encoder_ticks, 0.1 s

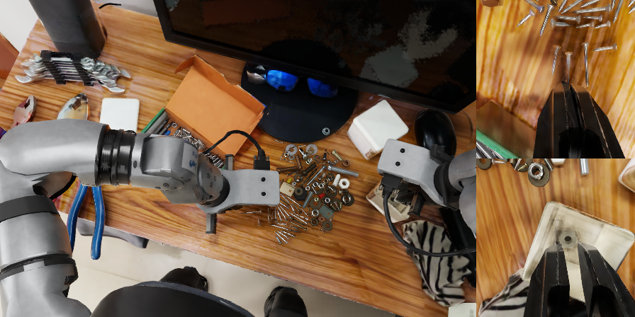R joints -74 -69 70 11 25 28 70, 300 -205 51, -1 24 -97, 99 -15 -5, 12. L joints -86 52 -83 -21 -88 60 10, 225 29 12, 10 -34 -94, -96 -28 0, 1. Camera 110 -4 669, 27 8 -96, 28 -96 0
1208,1263,2841,2177,2328,2365,2841,12,1065,2635,1101,1806,1044,2736,2157,1

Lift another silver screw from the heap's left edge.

1155,1230,2826,2150,2335,2395,2877,11,1027,2651,1118,1792,1011,2762,2137,0
